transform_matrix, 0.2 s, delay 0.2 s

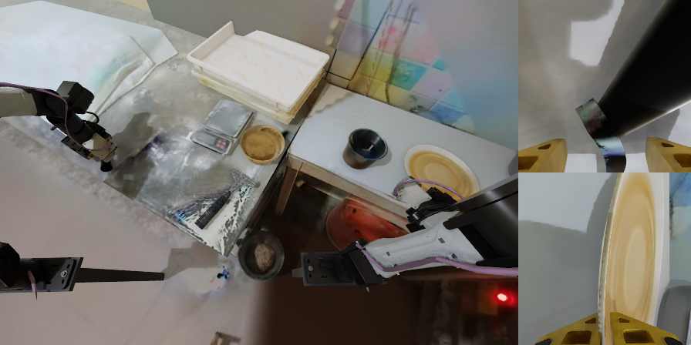R 194 -690 31, 68 -53 -51, 33 -40 86, 3. L 388 359 17, 11 15 -98, -85 52 -1, 47. Camera -21 -177 615, 46 -1 -89, -2 -100 0
right matrix: 0.655 0.326 0.682 0.194 0.749 -0.403 -0.526 -0.690 0.103 0.855 -0.508 0.031; gripper: 0.003
left matrix: -0.511 -0.853 0.105 0.388 -0.839 0.522 0.154 0.359 -0.186 -0.009 -0.982 0.017; gripper: 0.047

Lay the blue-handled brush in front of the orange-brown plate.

right matrix: 0.639 0.268 0.721 0.200 0.766 -0.303 -0.567 -0.702 0.067 0.915 -0.399 0.063; gripper: 0.000
left gripper: 0.046
